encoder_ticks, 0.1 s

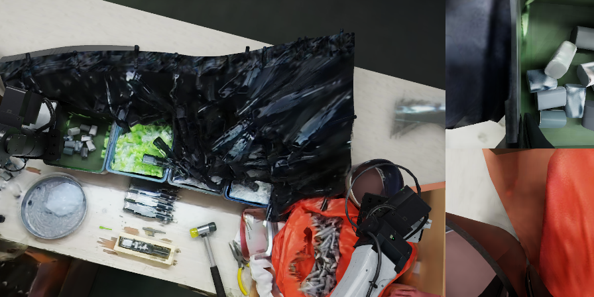R joints -33 147 136 -48 8 56, 506 -588 91, 37 -40 -84, -93 -6 -38, 14. L joints -2 133 108 -52 4 -11, 501 197 39, 22 -8 -97, 12 -99 11, 3. Camera 348 -131 890, 27 -8 -96, 19 -97 13
1669,3718,3600,1503,2136,2684,14,2021,3565,3275,1460,2093,1928,3

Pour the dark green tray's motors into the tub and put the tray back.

1664,3719,3614,1503,2129,2683,8,2025,3613,3404,1321,2102,1945,0
